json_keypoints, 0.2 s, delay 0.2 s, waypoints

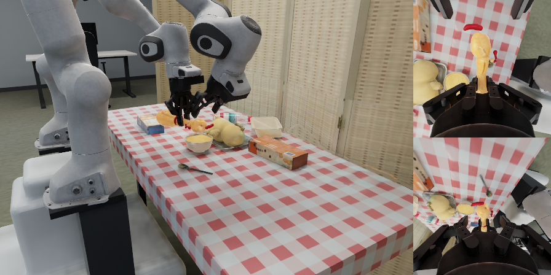R 355 -315 223, -11 55 -83, -98 -19 1, 80. L 331 -202 170, 2 -10 -99, -98 -20 0, 19. Camera -124 -1156 501, 47 81 -35, 87 -50 -1
{"right": {"points": [368.4, -380.4, 322.1, 403.8, -305.3, 222.1, 305.7, -324.1, 223.2]}, "left": {"points": [328.4, -190.2, 289.2, 311.6, -206.2, 169.8, 350.2, -198.3, 169.9]}}

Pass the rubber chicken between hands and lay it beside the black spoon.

{"right": {"points": [370.0, -383.4, 320.2, 405.6, -308.4, 220.2, 307.7, -329.0, 219.9]}, "left": {"points": [329.1, -190.7, 289.3, 321.1, -204.3, 169.9, 340.7, -200.0, 169.8]}}
